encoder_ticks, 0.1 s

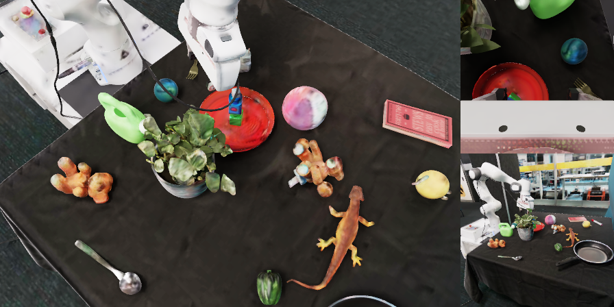R joints 1 -21 3 -141 -9 114 -16, 403 0 176, -11 -18 -98, -94 35 4, 79. Camera 784 -331 758, -30 33 -89, 75 67 0
2061,1810,2078,443,1951,3344,1865,79

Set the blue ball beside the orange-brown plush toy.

2111,1644,1948,253,2020,3444,1545,80
